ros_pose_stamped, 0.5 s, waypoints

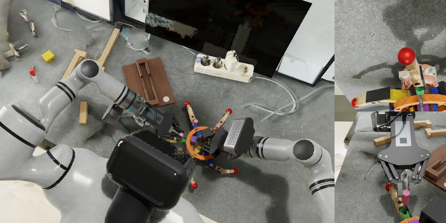R 298 -22 104, -5 71 -71, 100 8 0, 26. L 271 56 115, 8 -85 -52, 100 9 0, 11. Camera 2 -65 1013, 32 19 -93, 51 -86 0
right_pose: {position: {x: 0.2977, y: -0.0223, z: 0.1036}, orientation: {x: -0.627, y: -0.678, z: -0.261, w: 0.281}}
right_gripper: {position: 0.0260}
left_pose: {position: {x: 0.2710, y: 0.0557, z: 0.1152}, orientation: {x: 0.587, y: 0.643, z: -0.331, w: 0.364}}
left_gripper: {position: 0.0113}

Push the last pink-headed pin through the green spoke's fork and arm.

right_pose: {position: {x: 0.2979, y: -0.0224, z: 0.1036}, orientation: {x: -0.627, y: -0.678, z: -0.262, w: 0.281}}
right_gripper: {position: 0.0000}
left_pose: {position: {x: 0.2726, y: 0.0553, z: 0.1099}, orientation: {x: 0.585, y: 0.636, z: -0.341, w: 0.370}}
left_gripper: {position: 0.0042}
